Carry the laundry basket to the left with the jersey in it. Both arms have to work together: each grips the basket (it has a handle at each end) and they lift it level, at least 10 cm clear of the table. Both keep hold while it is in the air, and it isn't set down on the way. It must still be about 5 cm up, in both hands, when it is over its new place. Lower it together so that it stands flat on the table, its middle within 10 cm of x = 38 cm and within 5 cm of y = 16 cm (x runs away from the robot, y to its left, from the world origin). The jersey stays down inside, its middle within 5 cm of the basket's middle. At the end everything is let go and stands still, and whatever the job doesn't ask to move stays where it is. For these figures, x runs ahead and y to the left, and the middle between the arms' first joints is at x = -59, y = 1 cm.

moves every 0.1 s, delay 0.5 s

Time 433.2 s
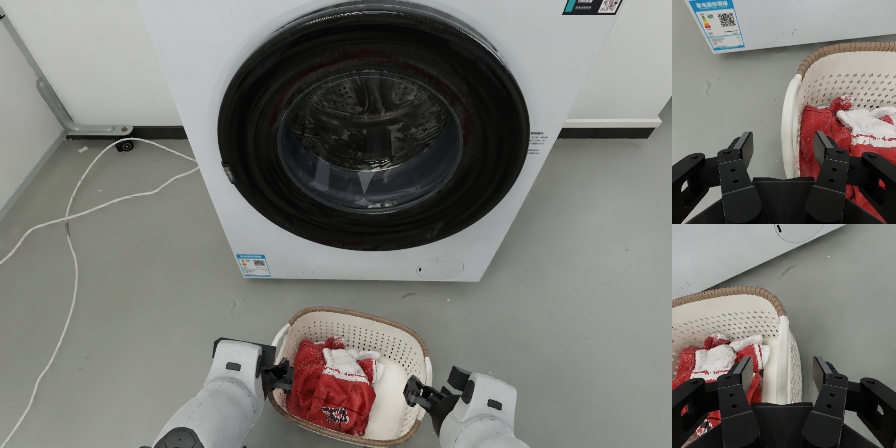C552 R538692308486577563591534478039e557617159 L466694321512577562598500481039e445635168

R502500500500500499490 L498501500500501501489
R502500500500500499490 L498501500500501501489
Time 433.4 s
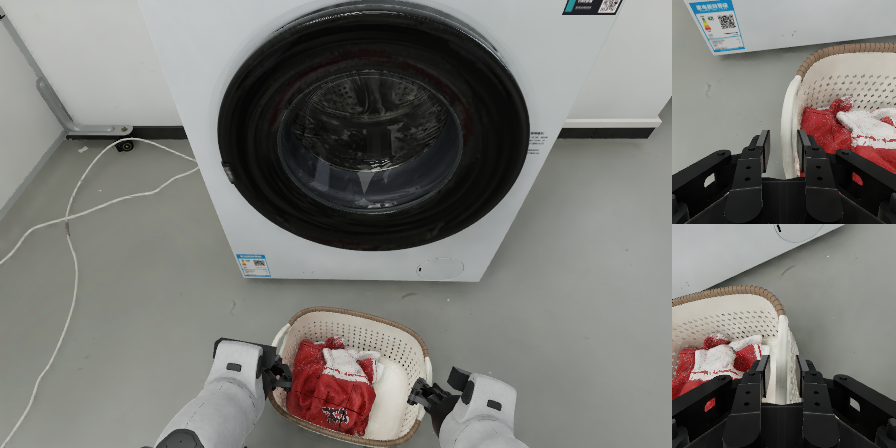C552 R537693308486577562591534478013e557617159 L466694321512577563598500481013e446635168

L498501500
L498501500
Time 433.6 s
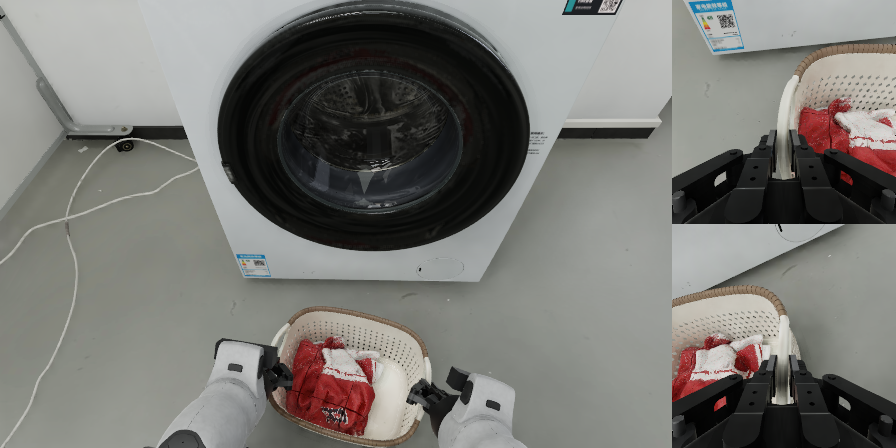C552 R537693308486577563591535478011e557617159 L467694322512577563598499482011e446635168

L498501500
L498501500
L498501500
L498501500
L498501500
L498501500
L498501500
L498501500
L498501500
L498501500
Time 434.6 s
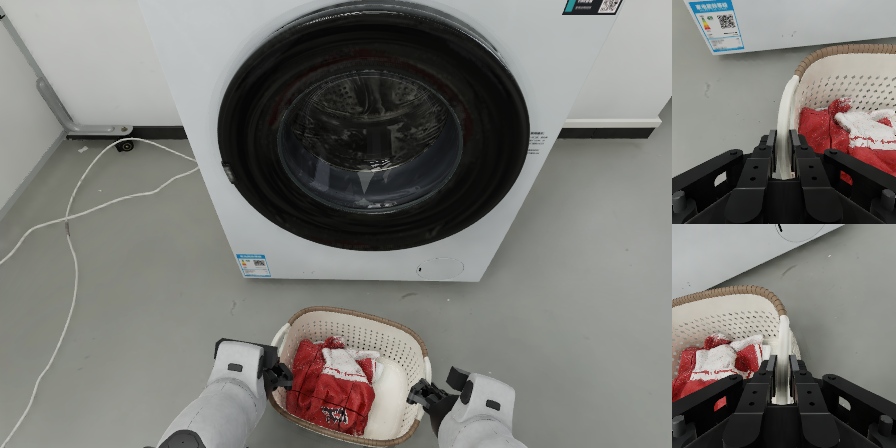C552 R537693308486577563591535478011e557617160 L467694322512577563598499482011e446635168

L498501500
L498501500
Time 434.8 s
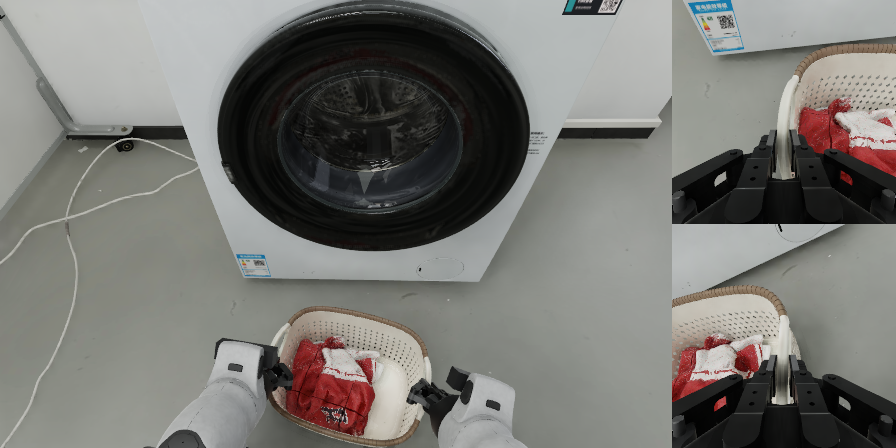C552 R537693308486577563591535478011e557617160 L467694322512577563598500482011e446635168

L498501500
L498501500
